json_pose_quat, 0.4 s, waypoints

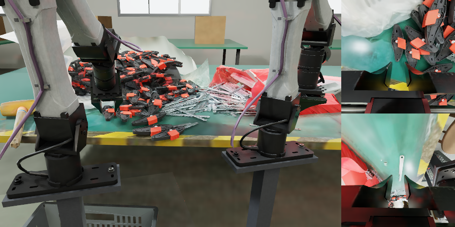R 148 -380 43, 2 0 -100, -90 44 -2, 35. L 319 145 48, 69 1 -73, 1 -100 -1, 38. Camera -462 124 316, 91 -22 -36, -23 -97 0
{"right": {"position": [0.148, -0.380, 0.043], "rotation": [0.009, -0.529, 0.848, -0.006], "gripper": 0.035}, "left": {"position": [0.319, 0.145, 0.048], "rotation": [0.005, -0.929, -0.004, -0.370], "gripper": 0.038}}

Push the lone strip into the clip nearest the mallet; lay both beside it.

{"right": {"position": [0.141, -0.377, 0.042], "rotation": [0.000, -0.523, 0.852, 0.007], "gripper": 0.034}, "left": {"rotation": [0.004, -0.929, -0.004, -0.370]}}
